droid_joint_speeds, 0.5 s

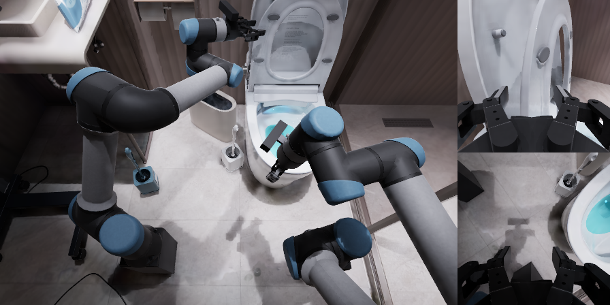R joints -162 -133 126 -93 -83 -37, 179 -119 608, 12 17 -98, 82 -57 0, 55. L joints -212 -56 77 -185 -119 7, 725 -76 716, 47 -85 -25, -87 -49 2, 60. Camera -160 20 1291, 50 1 -86, 1 -100 0

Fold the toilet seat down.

[0.00, 0.00, 0.00, 0.00, 0.00, 0.00, 0.36, -0.15, -0.29, 0.44, -0.10, 0.15, 0.55, 0.29]
